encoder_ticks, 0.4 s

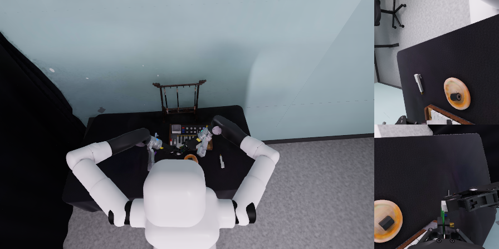R joints 83 37 -98 -76 13 -49 44, 409 -3 178, -23 74 -64, 30 68 68, 3. L joints -100 48 120 -97 24 -40 -8, 385 36 178, -4 -73 -68, 10 68 -73, 35. Camera -148 -30 1257, 57 1 -82, -1 -100 -1
2987,2464,938,1179,2195,1491,2553,3,905,2593,3411,940,2326,1594,1959,35

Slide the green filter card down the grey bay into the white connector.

2987,2459,936,1186,2204,1489,2559,15,905,2594,3411,937,2326,1596,1958,0
